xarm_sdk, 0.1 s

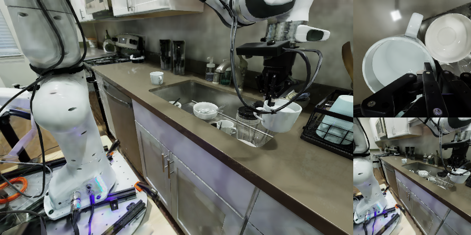R 484 -328 129, -5 -10 -99, 34 93 -11, 8. Camera -13 -495 337, 54 68 -49, 78 -63 -1
arm.set_servo_cartesian([483.7, -328.0, 129.3, -173.6, -0.6, 159.9])
arm.set_gripper_position(73)

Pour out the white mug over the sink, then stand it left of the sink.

arm.set_servo_cartesian([484.2, -271.8, 132.3, -173.9, 0.1, 162.4])
arm.set_gripper_position(0)
